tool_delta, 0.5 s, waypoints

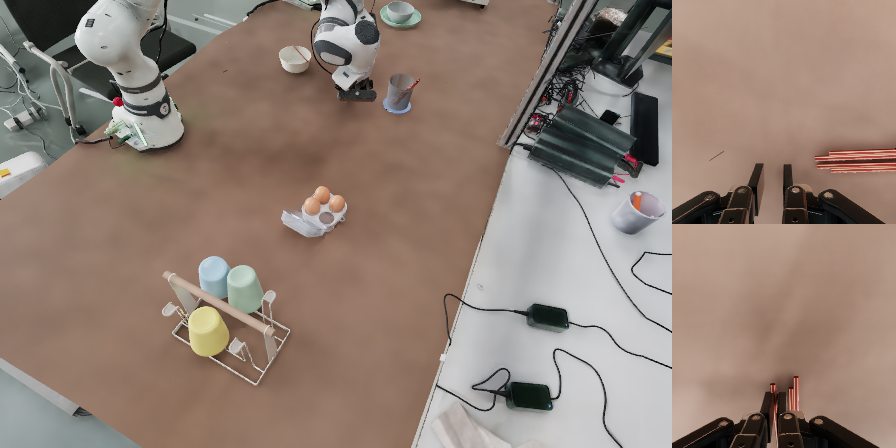R 107 852 1160, -3 90 43, -100 0 -7, 8. L 86 836 1317, 0 100 5, 4 5 -100, 19. Camera 871, 5 82 58, 100 -6 0

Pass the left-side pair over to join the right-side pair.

R499500500499500500500 L496507505501499496500
